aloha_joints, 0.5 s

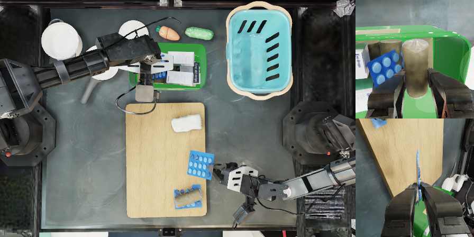R joints 33 -13 50 -68 33 6, -96 -118 124, 12 72 -69, 10 68 73, 3. L joints 25 25 -2 2 71 115, 201 71 60, -1 8 -100, 0 100 8, 26. Camera 16 -9 868, 4 -2 -100, 0 -100 2
[0.444, 0.444, -0.031, 0.043, 1.245, 2.013, 0.42, 0.585, -0.224, 0.880, -1.183, 0.570, 0.099, 0.05]

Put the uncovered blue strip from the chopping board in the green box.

[0.445, 0.444, -0.023, 0.040, 1.237, 2.013, 0.59, 0.342, -0.337, 0.894, -0.931, 0.428, -0.351, 0.00]
